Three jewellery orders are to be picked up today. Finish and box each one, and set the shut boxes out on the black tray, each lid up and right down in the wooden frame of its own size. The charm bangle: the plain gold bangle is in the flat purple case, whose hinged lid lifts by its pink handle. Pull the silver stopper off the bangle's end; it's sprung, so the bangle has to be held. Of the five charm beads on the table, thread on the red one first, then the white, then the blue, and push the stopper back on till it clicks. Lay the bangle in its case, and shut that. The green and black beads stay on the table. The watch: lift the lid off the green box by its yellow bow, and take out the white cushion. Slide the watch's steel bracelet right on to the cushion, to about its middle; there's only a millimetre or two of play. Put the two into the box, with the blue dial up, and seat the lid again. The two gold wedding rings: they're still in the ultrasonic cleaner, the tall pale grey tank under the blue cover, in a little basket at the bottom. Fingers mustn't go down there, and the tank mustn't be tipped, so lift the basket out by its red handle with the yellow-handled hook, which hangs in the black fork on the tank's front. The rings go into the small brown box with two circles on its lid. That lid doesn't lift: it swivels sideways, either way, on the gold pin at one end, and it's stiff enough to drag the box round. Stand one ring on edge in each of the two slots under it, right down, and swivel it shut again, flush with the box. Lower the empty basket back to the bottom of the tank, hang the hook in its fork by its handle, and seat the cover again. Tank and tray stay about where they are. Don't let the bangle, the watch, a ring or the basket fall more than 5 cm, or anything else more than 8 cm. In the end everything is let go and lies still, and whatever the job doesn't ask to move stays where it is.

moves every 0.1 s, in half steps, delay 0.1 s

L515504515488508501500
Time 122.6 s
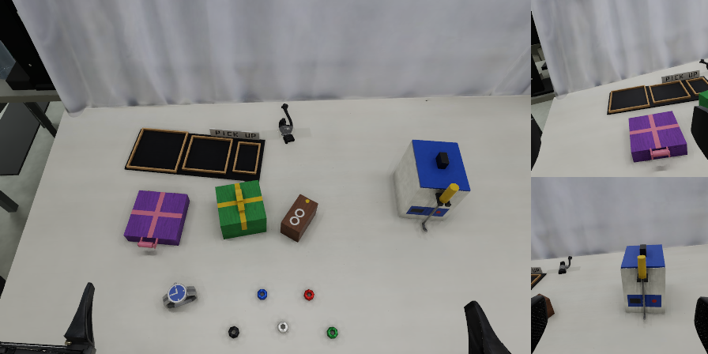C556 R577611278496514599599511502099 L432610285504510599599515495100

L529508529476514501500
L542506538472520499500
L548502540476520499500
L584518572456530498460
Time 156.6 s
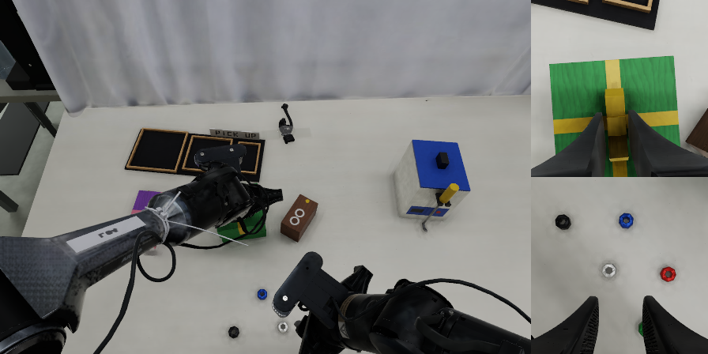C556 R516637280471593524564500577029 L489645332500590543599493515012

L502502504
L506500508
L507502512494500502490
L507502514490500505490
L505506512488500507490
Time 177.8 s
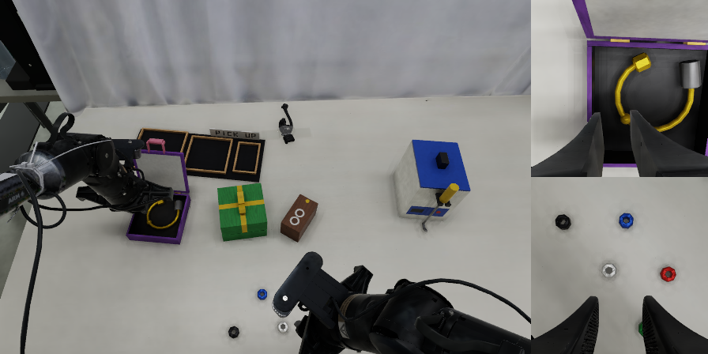C556 R516637280471593524564500577029 L440653335500599516600500501014

L504528504500492500500
L504530502
L504532502498496500500
L504532502
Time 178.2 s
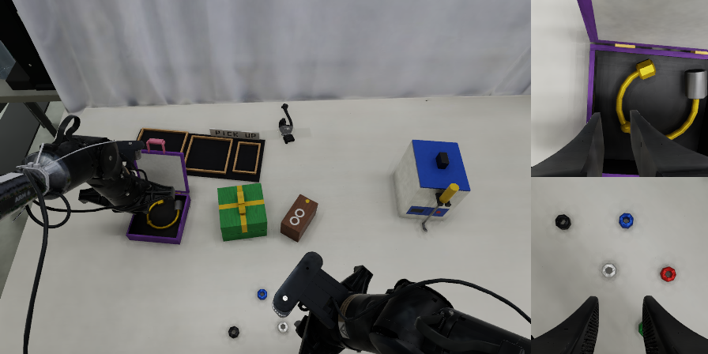C556 R516637280471593524564500577029 L440655336499599516600500505014

L504530502
L504530502500498500500
L504530500
L502532500
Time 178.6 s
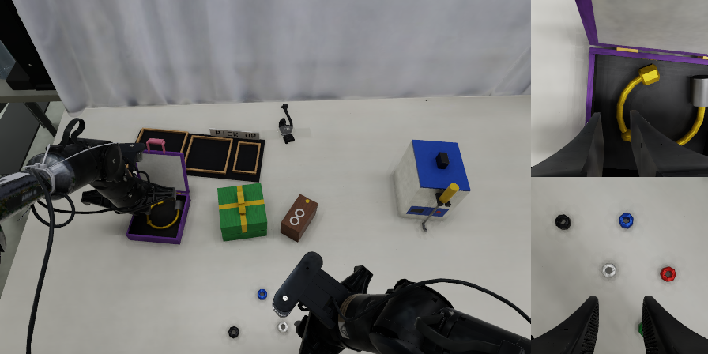C556 R516637280471593524564500577029 L440657336499599516600500506014

L502534498
L502532498
L502530498
L502524496
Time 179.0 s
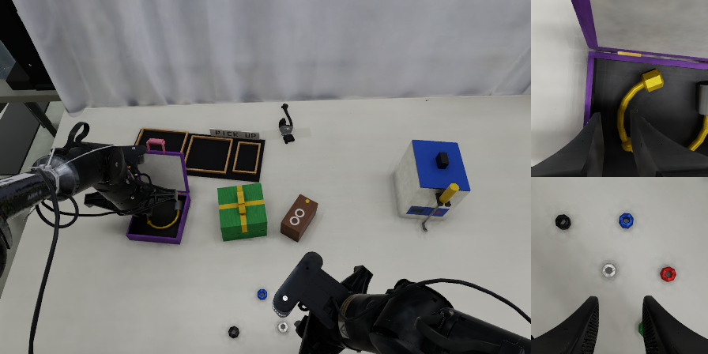C556 R516637280471593524564500577029 L440660337499599516600500507014

L502520496
L502518496
L502518496
L502518496
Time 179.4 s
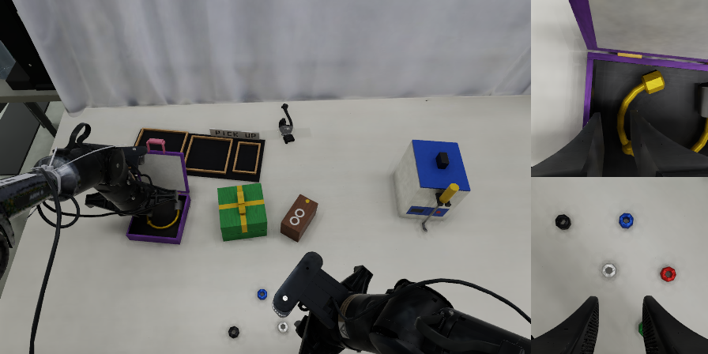C556 R516637280471593524564500577029 L440661337499599516600500507014

L502514496
L502508496
L502504498
L502504498500500500495
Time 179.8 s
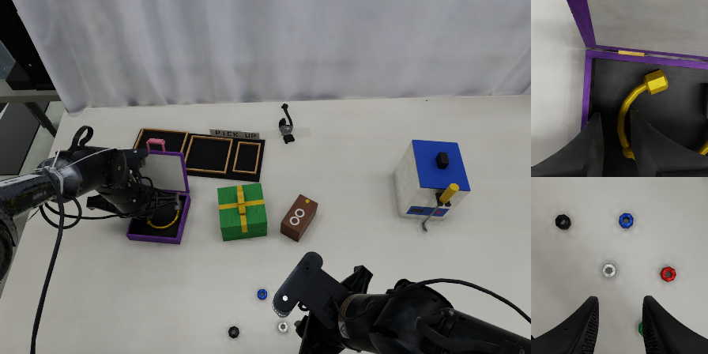C556 R516637280471593524564500577029 L440662337499599516600500507014

L502502498498500500495
L500502498498500500495
L496502498498500500495
L496502498498500500495
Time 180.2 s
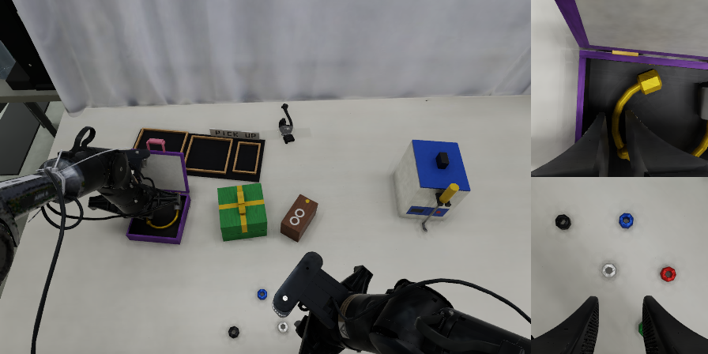C556 R516637280471593524564500577029 L441662337499599516600500506007

L498502498498500500495
L500502498498500500495
L500500498498500500495
L500500498498500500509
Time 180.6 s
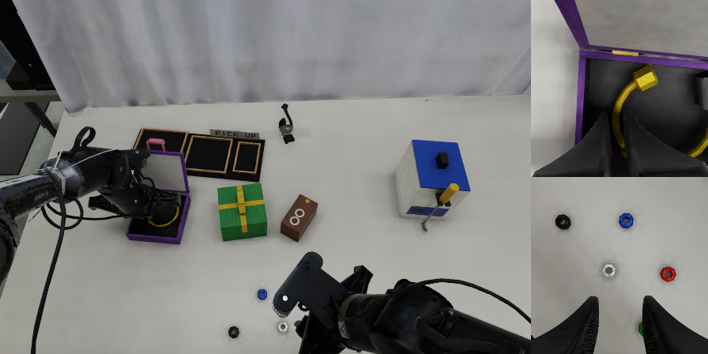C556 R516637280471593524564500577029 L441662337499599516600500506005

hold
hold
hold
R465502522487516511500 L500476500500500500490
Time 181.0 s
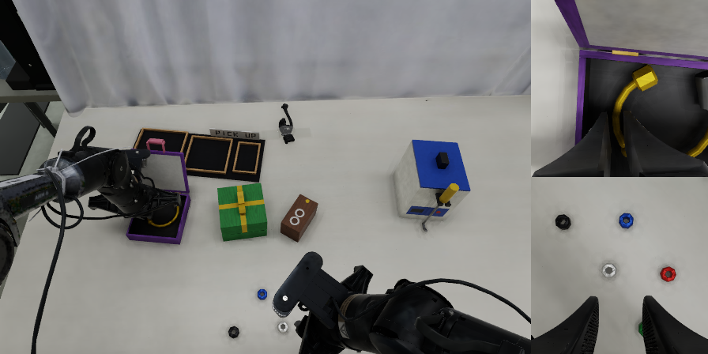C556 R516637280471593524564500577029 L441662337499599516600500506005

R432504542473534523500 L500452498
R407504557466546534500 L511424487516512505495
R401504561464550540500 L525398481536524508496
R419504552472542533500 L543410472561544511496
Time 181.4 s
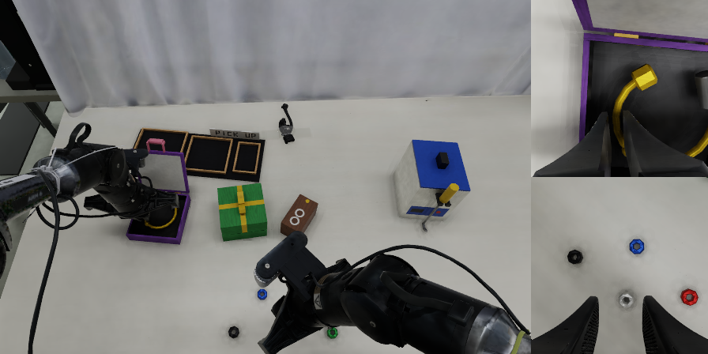C556 R506638285464592517574517565029 L441658334498599515600502504005

R438500543479532527500 L556434469575558510496
R419500556476540535500 L564456467582574502496
R390500574470554550500 L571464470584584492496
R382500578471556552500 L571464476575586484496
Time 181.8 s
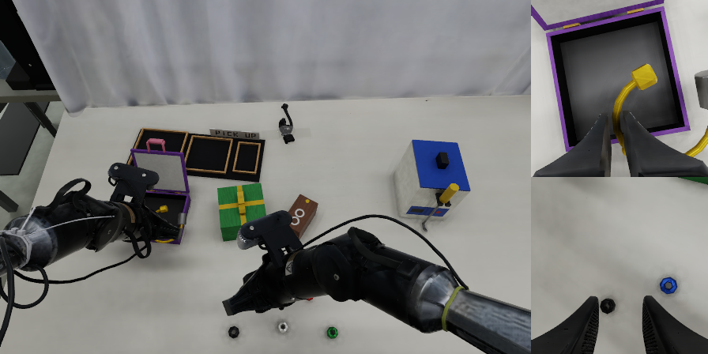C556 R491640294449585513582543539029 L448652325506586551594512468005

R394500572476552547500 L571462478565582481496
R434496547487532529500 L569460476557582475496
R465494526495516516500 L569462472553584473496
R485494511500504506500 L555468475541568478496
